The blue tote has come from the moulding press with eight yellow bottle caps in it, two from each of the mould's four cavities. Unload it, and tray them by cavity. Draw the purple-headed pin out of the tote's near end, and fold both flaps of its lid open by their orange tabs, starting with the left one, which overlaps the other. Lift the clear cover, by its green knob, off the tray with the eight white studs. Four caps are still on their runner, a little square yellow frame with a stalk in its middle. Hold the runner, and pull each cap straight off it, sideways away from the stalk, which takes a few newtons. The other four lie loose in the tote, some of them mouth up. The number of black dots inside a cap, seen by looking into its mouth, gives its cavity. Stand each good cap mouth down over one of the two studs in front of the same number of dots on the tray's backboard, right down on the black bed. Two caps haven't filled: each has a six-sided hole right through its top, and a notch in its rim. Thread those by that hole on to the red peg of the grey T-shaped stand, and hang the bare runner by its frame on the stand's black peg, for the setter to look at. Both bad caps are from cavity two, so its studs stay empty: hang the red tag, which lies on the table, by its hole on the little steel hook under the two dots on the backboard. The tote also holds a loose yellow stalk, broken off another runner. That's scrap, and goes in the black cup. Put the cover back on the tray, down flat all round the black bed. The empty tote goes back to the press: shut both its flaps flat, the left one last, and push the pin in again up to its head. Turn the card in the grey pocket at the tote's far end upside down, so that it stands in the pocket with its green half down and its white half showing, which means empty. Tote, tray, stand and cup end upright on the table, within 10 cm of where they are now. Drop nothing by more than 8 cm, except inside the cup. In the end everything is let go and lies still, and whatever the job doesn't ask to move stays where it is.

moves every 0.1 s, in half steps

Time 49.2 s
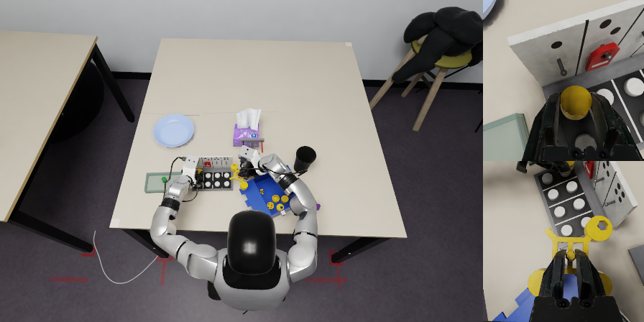C562 R502741367434574514534514593009e553705324 L460759380525567570594499467029e440718306

hold
hold
L499508502
L500514503
L496518505
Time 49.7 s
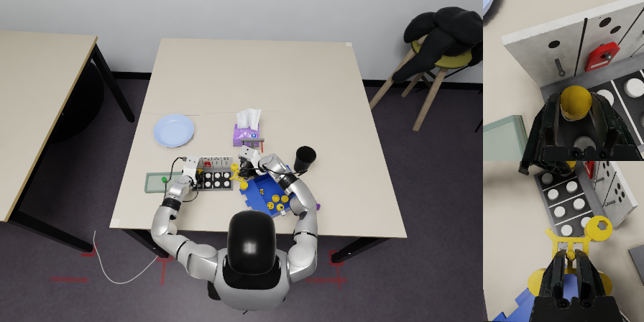C562 R502741367434574514534514593009e553705324 L460760380525567570594499467029e441719307

L495520504
L493518502
L493512500
L494508498
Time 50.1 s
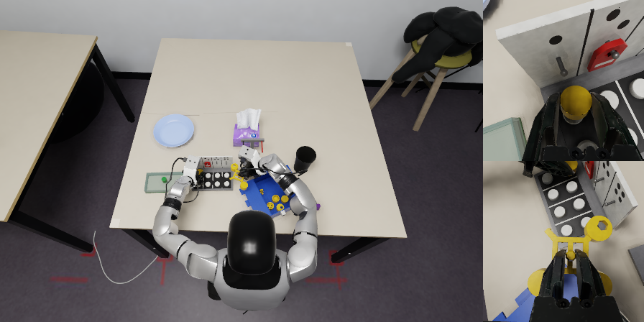C562 R502741367434574514534514593009e553705324 L460762381525567570594499467029e441720307

L495506494
L493506492
L493504490
L493504490
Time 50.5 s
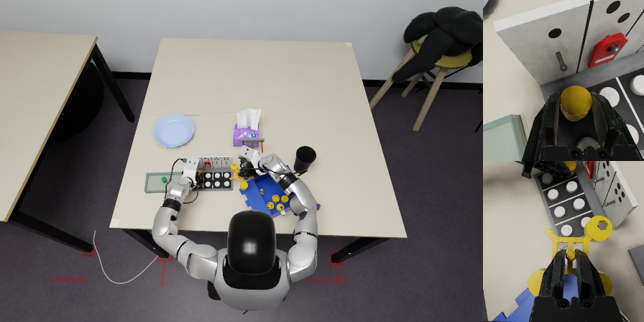C562 R502741367434574514534514593009e553705324 L460762380525567570594500467029e441720306

L493506490
L494508491497500500490
L495506494
L495506494
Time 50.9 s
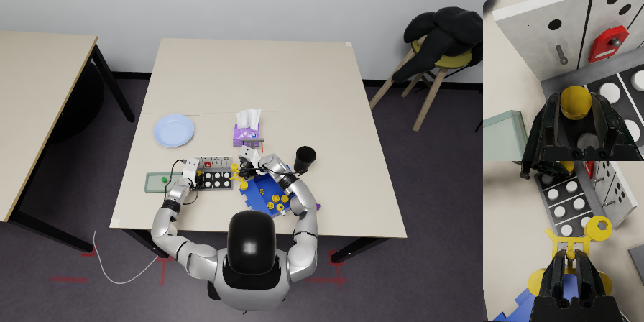C562 R502741367434574514534514593009e553705324 L459763379525567570594500466029e440720306

L495506494
L495504496
L495504496
L495506496
L495504496
L495504496
L495504496
L495504496
L497504498
